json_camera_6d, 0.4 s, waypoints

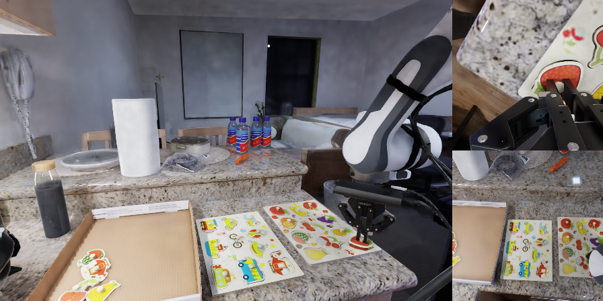R 376 237 606, 2 97 23, -76 -13 63, 12. Camera 413, 0 -97 -25
{"arm": {"position": [0.376, 0.237, 0.606], "rotation": [-0.644, 0.188, -0.741, -0.764, -0.127, 0.632], "gripper": 0.012}}

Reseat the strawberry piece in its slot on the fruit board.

{"arm": {"position": [0.376, 0.240, 0.609], "rotation": [-0.638, 0.204, -0.743, -0.770, -0.128, 0.626], "gripper": 0.000}}
